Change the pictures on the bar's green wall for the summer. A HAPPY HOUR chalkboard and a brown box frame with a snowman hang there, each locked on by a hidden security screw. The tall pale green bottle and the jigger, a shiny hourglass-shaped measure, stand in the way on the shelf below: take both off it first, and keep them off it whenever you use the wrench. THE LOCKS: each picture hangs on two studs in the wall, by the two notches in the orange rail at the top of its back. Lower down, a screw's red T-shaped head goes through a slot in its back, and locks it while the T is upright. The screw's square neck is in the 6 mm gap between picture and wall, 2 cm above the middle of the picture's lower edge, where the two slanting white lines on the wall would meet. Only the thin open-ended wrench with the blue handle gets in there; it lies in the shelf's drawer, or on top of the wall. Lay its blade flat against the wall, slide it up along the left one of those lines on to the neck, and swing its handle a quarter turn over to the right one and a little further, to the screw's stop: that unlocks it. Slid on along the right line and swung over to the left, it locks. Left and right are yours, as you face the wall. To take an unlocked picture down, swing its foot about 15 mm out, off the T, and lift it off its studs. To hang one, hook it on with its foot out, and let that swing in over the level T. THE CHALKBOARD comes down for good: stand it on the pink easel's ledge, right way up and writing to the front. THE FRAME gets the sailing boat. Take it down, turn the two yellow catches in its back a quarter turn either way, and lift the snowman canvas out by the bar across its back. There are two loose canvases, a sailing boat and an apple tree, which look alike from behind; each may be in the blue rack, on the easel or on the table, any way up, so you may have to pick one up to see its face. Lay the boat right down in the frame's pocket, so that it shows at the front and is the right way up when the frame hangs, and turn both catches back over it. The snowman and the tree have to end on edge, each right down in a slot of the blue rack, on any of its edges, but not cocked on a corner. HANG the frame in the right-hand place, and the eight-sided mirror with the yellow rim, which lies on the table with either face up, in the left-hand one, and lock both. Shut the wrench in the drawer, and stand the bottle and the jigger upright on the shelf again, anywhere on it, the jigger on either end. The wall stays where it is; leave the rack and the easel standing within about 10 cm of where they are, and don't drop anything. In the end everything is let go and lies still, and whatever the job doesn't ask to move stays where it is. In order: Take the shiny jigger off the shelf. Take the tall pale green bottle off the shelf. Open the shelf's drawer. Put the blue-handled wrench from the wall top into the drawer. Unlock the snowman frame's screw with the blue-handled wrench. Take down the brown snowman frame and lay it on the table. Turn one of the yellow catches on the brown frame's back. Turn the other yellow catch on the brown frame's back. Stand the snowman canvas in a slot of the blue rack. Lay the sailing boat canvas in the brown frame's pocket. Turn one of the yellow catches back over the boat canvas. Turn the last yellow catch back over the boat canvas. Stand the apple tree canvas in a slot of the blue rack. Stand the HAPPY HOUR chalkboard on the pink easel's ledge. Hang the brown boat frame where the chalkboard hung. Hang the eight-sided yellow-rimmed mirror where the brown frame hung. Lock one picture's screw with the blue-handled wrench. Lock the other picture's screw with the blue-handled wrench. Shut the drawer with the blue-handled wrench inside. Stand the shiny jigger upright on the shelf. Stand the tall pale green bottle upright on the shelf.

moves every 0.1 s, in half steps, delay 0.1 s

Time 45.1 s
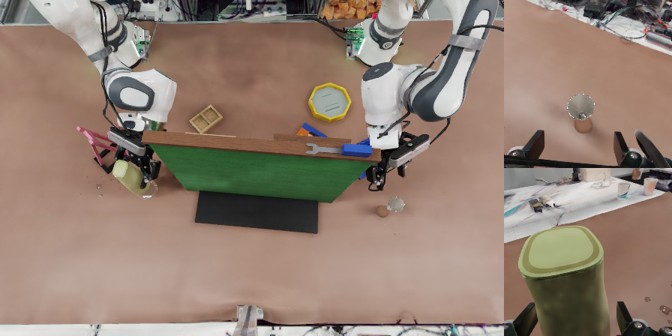C570 R396728319460557428413501549085e371603426 L598719315533577445414500449075e618598434

R498506508
R498506508
R498506508
R498506506
R498504504
hold
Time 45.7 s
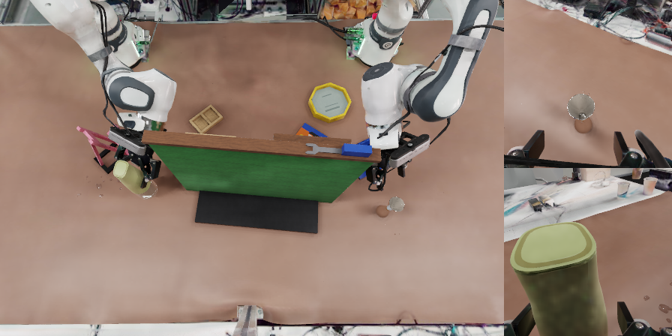C570 R396729320460557428413501549085e371603426 L598719315533577445414500449075e618598434

hold
hold
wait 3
R508490512 L484496526500504500481
R514480524 L470490552500506500481
R520470536 L458486578502508500482
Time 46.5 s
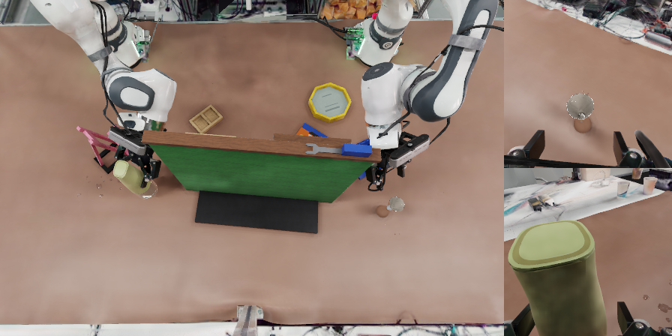C570 R397729320460557428413501549085e371603427 L596719315531577445413499450059e618597435

R514470534 L470482574
R514462542 L473472586500504498500
R512456546 L471468594500504498500
R514454552 L465468604500504498500
R514452554 L457470608502506498500
